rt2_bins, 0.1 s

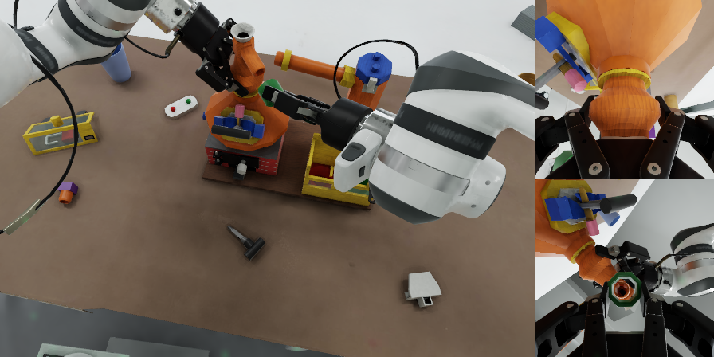R 529 59 311, 47 86 -20, -55 46 70, 36. L 619 126 240, -8 -70 -71, 99 -12 1, 73. Camera 140 4 763, 45 8 -89, 19 -98 1

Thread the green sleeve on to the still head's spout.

0 129 129 128 128 128 128 255 128 128 128 128 128 128 159
